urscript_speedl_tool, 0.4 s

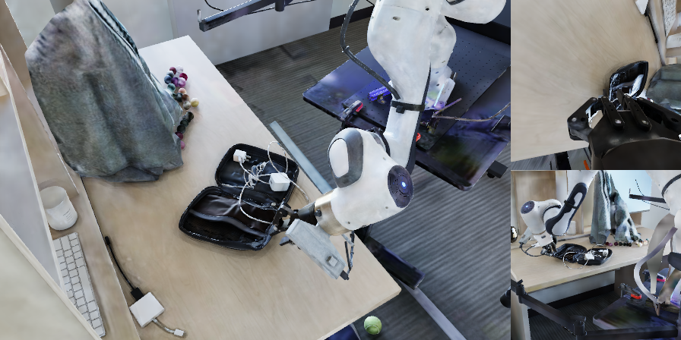R 55 815 509, -56 81 21, -71 -59 39, 30. Camera 877, 0 75 66, 100 0 0

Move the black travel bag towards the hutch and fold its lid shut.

speedl(in_tool([0.000, -0.002, -0.001, -0.01, 0.00, 0.01]), a=5)
rq_move(167)
